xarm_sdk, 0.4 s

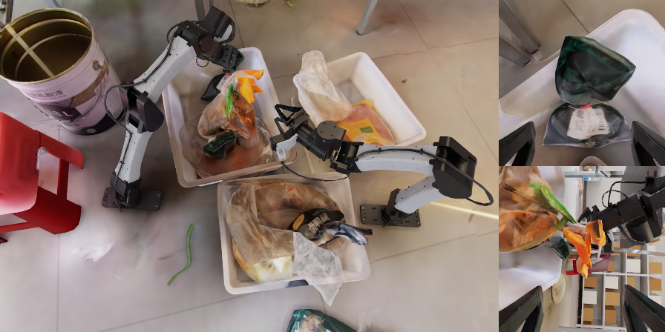R 221 -36 253, 67 74 -9, 4 8 100, 64. L 469 161 212, 52 -18 -84, -32 -95 0, 76. Camera -282 28 1020, 39 2 -92, 6 -100 1
right.set_servo_cartesian([221.2, -35.9, 252.7, 94.9, 1.0, 138.2])
right.set_gripper_position(557)
left.set_servo_cartesian([469.1, 160.8, 212.5, 180.0, -33.0, -18.8])
left.set_gripper_position(659)

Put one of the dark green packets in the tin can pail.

right.set_servo_cartesian([219.8, -30.2, 265.8, 93.2, 0.4, 139.1])
right.set_gripper_position(549)
left.set_servo_cartesian([469.0, 160.9, 215.4, 179.8, -33.3, -18.8])
left.set_gripper_position(648)
